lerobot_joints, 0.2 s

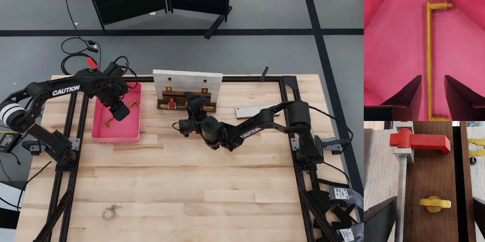R joints -6 120 54 59 56 -83, 191 -7 144, 88 47 -7, 7 1 100, 70. L joints 51 87 49 -42 2 11, 207 278 58, 10 -14 -99, -77 -63 1, 21. Camera -305 10 1041, 41 0 -91, 0 -100 -1
{"right_j1.pos": -6.2, "right_j2.pos": 120.5, "right_j3.pos": 53.9, "right_j4.pos": 58.9, "right_j5.pos": 55.7, "right_j6.pos": -82.7, "right_grip.pos": 88, "left_j1.pos": 51.2, "left_j2.pos": 87.4, "left_j3.pos": 48.7, "left_j4.pos": -41.9, "left_j5.pos": 2.5, "left_j6.pos": 10.9, "left_grip.pos": 26}

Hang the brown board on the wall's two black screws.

{"right_j1.pos": -7.0, "right_j2.pos": 121.9, "right_j3.pos": 53.8, "right_j4.pos": 64.5, "right_j5.pos": 55.3, "right_j6.pos": -86.8, "right_grip.pos": 37, "left_j1.pos": 51.2, "left_j2.pos": 87.4, "left_j3.pos": 48.7, "left_j4.pos": -41.9, "left_j5.pos": 2.5, "left_j6.pos": 10.9, "left_grip.pos": 25}
